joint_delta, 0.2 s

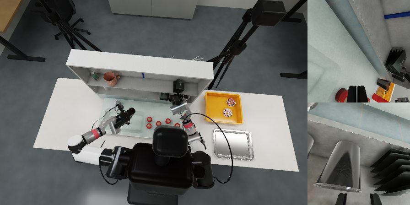R joints -54 -16 13 -98 -5 80 106, 520 -102 220, 64 8 -76, -25 96 -11, 26. L joints -12 85 -26 -124 23 19 -36, 367 239 199, 74 -28 -61, 46 -45 77, 0. Camera 66 49 1331, 32 2 -95, 8 -100 1

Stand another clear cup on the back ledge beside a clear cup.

R485489517552489459516499
